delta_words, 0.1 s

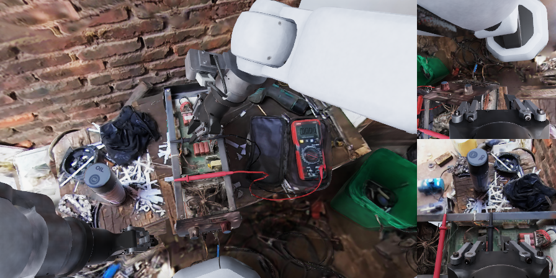R -40 535 263, -42 91 -7, -16 0 99, 25. L -118 527 32, 33 94 7, -92 33 -22, 39. Camera 772, 0 90 43, 100 0 0

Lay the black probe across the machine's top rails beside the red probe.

R right 5 up 11 away 1 tipaway 0 open 1 L right 0 open 1
